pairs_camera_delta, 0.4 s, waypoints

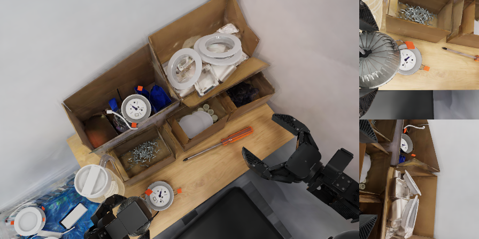R 177 17 635, -70 -58 43, 70 -68 22, 108. L -110 239 654, 26 2 97, 61 77 -18, 91. Camera 816, 1 -31 -95

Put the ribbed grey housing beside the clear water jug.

R: grip=-1 | L: position x=-23 y=+43 z=+33 rotation rx=-1.4 ry=-5.4 rz=-4.4 grip=-21
